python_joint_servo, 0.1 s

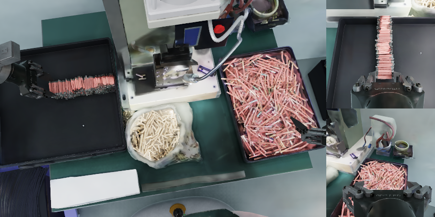R joints -120 72 70 135 19 -31 -38, 303 -332 169, 78 24 -57, 29 -96 0, 102. L joints 141 44 -52 -72 -60 -13 47, 499 310 71, 0 -42 -91, -100 0 0, 41. Camera 100 65 1012, 29 -5 -95, -16 -99 0
right.servo_j([-2.100, 1.264, 1.226, 2.351, 0.340, -0.545, -0.669])
right.gripper.move(0.102)
left.servo_j([2.452, 0.776, -0.911, -1.257, -1.042, -0.220, 0.829])
left.gripper.move(0.041)

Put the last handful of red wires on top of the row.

left.servo_j([2.453, 0.777, -0.912, -1.254, -1.043, -0.221, 0.832])
left.gripper.move(0.053)
